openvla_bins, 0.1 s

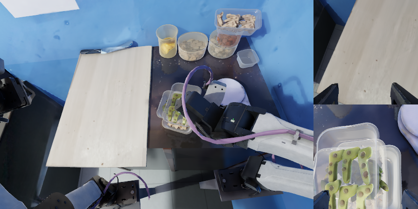R 147 0 564, 6 -30 95, 94 33 4, 61. L -364 -20 443, -10 -9 99, 93 -35 7, 45. Camera 703, -11 -44 -89

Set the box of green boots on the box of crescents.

127 131 124 128 128 128 178 128 128 128 128 128 128 128
